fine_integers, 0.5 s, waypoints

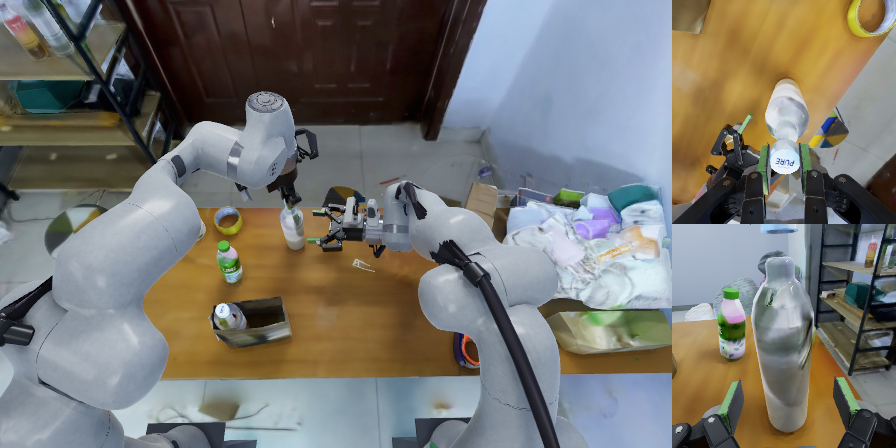R 592 29 127, 14 98 -13, 99 -14 1, 88. L 593 83 275, 0 -1 -100, 86 51 0, 30. Camera 64 -24 1108, 48 -2 -88, -2 -100 2
59222,2948,12745,-14095,-12371,-12496,8755,59254,8284,27543,15560,27197,-111,3013

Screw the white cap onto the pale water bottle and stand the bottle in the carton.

59172,2941,12922,-14111,-12338,-12472,8718,59327,8316,27420,15479,27242,-48,1960
